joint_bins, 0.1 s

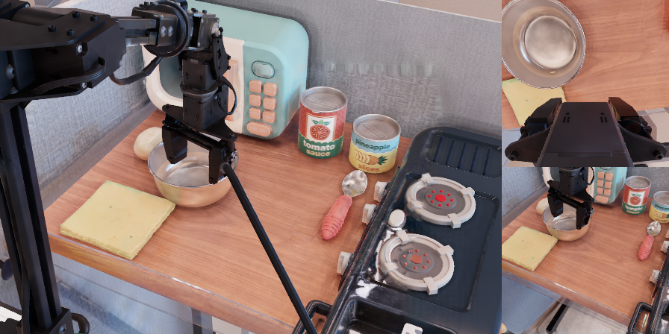R joints 8 5 19 1 68 16, 283 46 108, -5 3 -100, -15 -99 -2, 49. Camera -185 -274 548, 69 37 -62, 47 -88 0

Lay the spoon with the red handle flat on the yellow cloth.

115 140 121 126 122 108 255
